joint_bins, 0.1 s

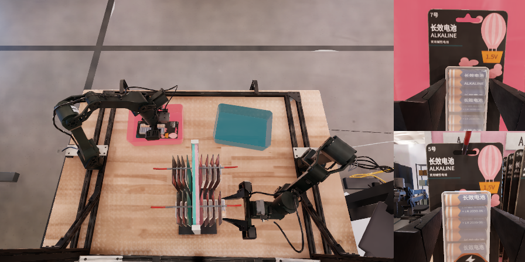R joints 46 106 35 86 44 -10, -213 -86 222, -1 98 20, 100 1 0, 56. L joints 37 102 55 -36 7 35, 173 191 19, -2 -21 -98, -100 -1 2, 50. Camera -312 -7 1026, 42 2 -91, 1 -100 -1

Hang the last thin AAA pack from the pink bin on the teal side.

128 128 128 128 128 128 47 128 127 129 126 128 128 28
